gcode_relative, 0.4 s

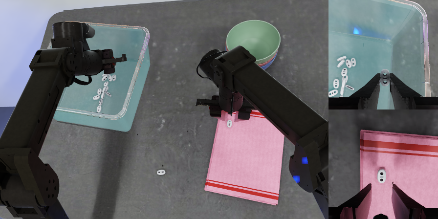R 396 -37 47, -1 0 -100, -12 -99 0, 24. L 510 279 165, 58 -21 -79, -7 -98 21, 11. Camera 2 -7 844, 47 17 -87, 7 -99 -15

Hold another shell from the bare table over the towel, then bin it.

T1 G91 G1 X-0.1 Y0.3 Z-0.1 A0.0 B0.0 C0.0 S25.5
T2 G91 G1 X53.1 Y48.0 Z-83.5 A8.9 B5.8 C-4.4 S0.0
